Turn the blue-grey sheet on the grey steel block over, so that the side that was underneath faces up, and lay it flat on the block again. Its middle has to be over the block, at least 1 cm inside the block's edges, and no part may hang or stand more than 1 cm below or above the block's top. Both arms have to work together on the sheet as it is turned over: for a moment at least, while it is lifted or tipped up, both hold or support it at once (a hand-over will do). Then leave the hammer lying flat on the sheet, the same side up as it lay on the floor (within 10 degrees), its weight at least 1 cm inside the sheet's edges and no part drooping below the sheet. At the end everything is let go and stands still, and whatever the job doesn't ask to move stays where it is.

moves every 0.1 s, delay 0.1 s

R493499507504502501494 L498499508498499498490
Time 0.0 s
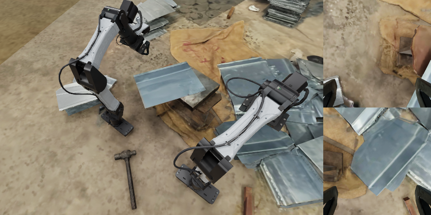C555 R600647344531589535577499436098 L477643440530588536576501435098

R485499514508503502494 L496498516496497497490
R474496521513505503490 L495497520495497496486
R466490525518506503493 L497493518496498495491
R469486521518507502500 L499491509497500495495
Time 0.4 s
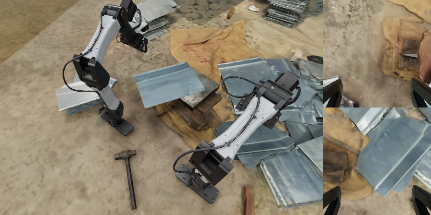C555 R595649348528588538576504435088 L476644445529589534579498439082

R468483520519507503493 L500491501498501496500
R467484520520507504493 L501492497499501497500
R464484520520506505500 L501493496499501497500
R462480516521506505493 L501493496
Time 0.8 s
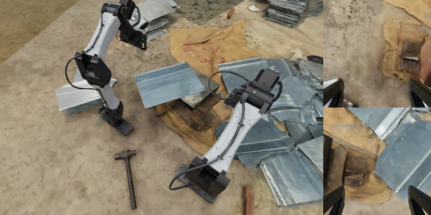C555 R583647355527582550574516435080 L475644448531589533579495439080

R463476514521506504493 L501493497
R463476512521506504500 L500493497
R466474508521506504493 L500493497
R468471505522506504493 L500494497
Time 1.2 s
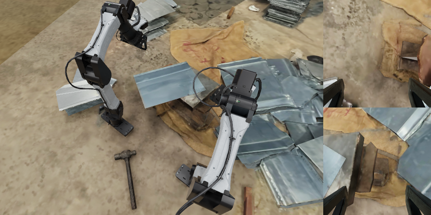C555 R567642360522573564574531440072 L476644447531589533579495439080

R474471503521506503500 L500494497
R475467501523506503493 L500494497
R476465500524506503493 L500494497
R484468500521506503500 L500493497
